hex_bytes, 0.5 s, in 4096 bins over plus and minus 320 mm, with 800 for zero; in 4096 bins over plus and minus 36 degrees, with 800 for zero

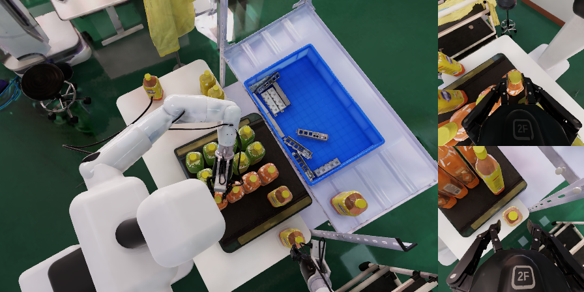R 350 1183 -96, 8 91 42, 98 0 -19, 65. L -1 1196 95, -9 72 -69, -99 -1 13, 31. Camera 1446, 0 96 27, 100 0 0

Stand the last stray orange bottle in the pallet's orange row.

8008008008008008004E37FE8027FF800800800FFF
